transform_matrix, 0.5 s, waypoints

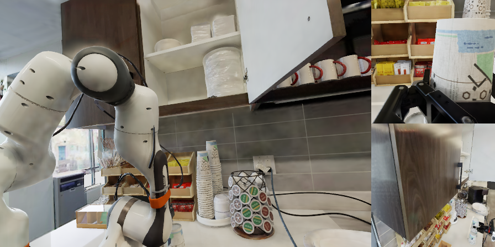R 495 53 188, 89 46 2, 46 -89 -2, 74. Camera 7 -603 471, 71 69 8, 70 -71 -9
matrix: -0.010 0.456 0.890 0.495 -0.028 -0.890 0.456 0.053 1.000 -0.020 0.022 0.188; gripper: 0.074

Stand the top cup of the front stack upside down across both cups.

matrix: -0.019 0.493 0.870 0.499 -0.017 -0.870 0.492 0.057 1.000 -0.006 0.025 0.178; gripper: 0.075
